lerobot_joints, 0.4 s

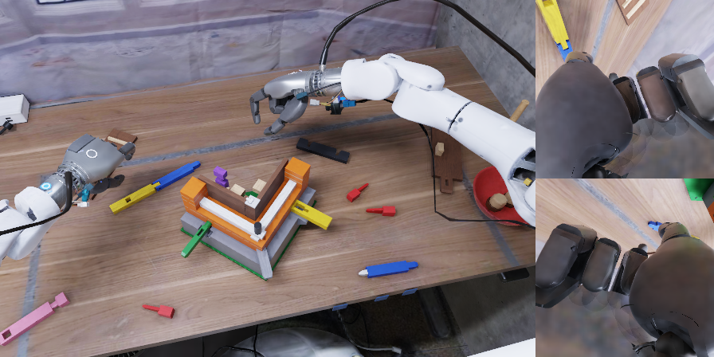R joints 2 -40 -65 -69 -1 14 29, 661 -36 173, -12 45 -88, -95 -31 -3, 26, tips -31 -140 247, -30 -175 249, -8 -135 151, 11 -139 143, 32 -146 135. L joints 30 61 38 -82 58 -23 10, 649 280 126, 46 -12 -88, 76 -46 46, 34, tips -23 146 241, -21 186 241, 0 141 147, 18 144 139, 35 150 128. Camera 48 86 883, 55 -12 -83, -21 -98 0
{"right_j1.pos": 1.6, "right_j2.pos": -40.5, "right_j3.pos": -65.2, "right_j4.pos": -69.1, "right_j5.pos": -1.3, "right_j6.pos": 14.4, "right_j7.pos": 28.5, "right_grip.pos": 27, "right_thumb_x.pos": -31.0, "right_thumb_y.pos": -139.6, "right_thumb_z.pos": 247.1, "right_index_x.pos": -29.7, "right_index_y.pos": -174.8, "right_index_z.pos": 249.0, "right_middle_x.pos": -8.2, "right_middle_y.pos": -134.8, "right_middle_z.pos": 151.4, "right_ring_x.pos": 11.0, "right_ring_y.pos": -138.5, "right_ring_z.pos": 142.9, "right_little_x.pos": 32.3, "right_little_y.pos": -146.0, "right_little_z.pos": 135.2, "left_j1.pos": 30.1, "left_j2.pos": 61.0, "left_j3.pos": 37.8, "left_j4.pos": -81.6, "left_j5.pos": 57.6, "left_j6.pos": -23.4, "left_j7.pos": 10.2, "left_grip.pos": 36, "left_thumb_x.pos": -22.5, "left_thumb_y.pos": 145.6, "left_thumb_z.pos": 240.9, "left_index_x.pos": -21.3, "left_index_y.pos": 186.1, "left_index_z.pos": 240.7, "left_middle_x.pos": 0.2, "left_middle_y.pos": 141.2, "left_middle_z.pos": 146.5, "left_ring_x.pos": 17.9, "left_ring_y.pos": 144.5, "left_ring_z.pos": 138.6, "left_little_x.pos": 35.4, "left_little_y.pos": 150.0, "left_little_z.pos": 128.3}

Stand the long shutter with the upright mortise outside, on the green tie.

{"right_j1.pos": 1.6, "right_j2.pos": -40.5, "right_j3.pos": -65.2, "right_j4.pos": -69.1, "right_j5.pos": -1.3, "right_j6.pos": 14.4, "right_j7.pos": 28.5, "right_grip.pos": 30, "right_thumb_x.pos": -30.7, "right_thumb_y.pos": -140.2, "right_thumb_z.pos": 246.9, "right_index_x.pos": -29.6, "right_index_y.pos": -174.7, "right_index_z.pos": 249.0, "right_middle_x.pos": -8.3, "right_middle_y.pos": -134.9, "right_middle_z.pos": 151.3, "right_ring_x.pos": 11.0, "right_ring_y.pos": -138.5, "right_ring_z.pos": 142.9, "right_little_x.pos": 32.3, "right_little_y.pos": -146.0, "right_little_z.pos": 135.2, "left_j1.pos": 19.9, "left_j2.pos": 56.7, "left_j3.pos": 42.6, "left_j4.pos": -82.1, "left_j5.pos": 68.0, "left_j6.pos": -23.4, "left_j7.pos": -5.4, "left_grip.pos": 39, "left_thumb_x.pos": -22.5, "left_thumb_y.pos": 145.7, "left_thumb_z.pos": 240.9, "left_index_x.pos": -21.2, "left_index_y.pos": 185.9, "left_index_z.pos": 240.6, "left_middle_x.pos": 0.2, "left_middle_y.pos": 141.2, "left_middle_z.pos": 146.5, "left_ring_x.pos": 17.9, "left_ring_y.pos": 144.5, "left_ring_z.pos": 138.5, "left_little_x.pos": 35.4, "left_little_y.pos": 150.0, "left_little_z.pos": 128.3}
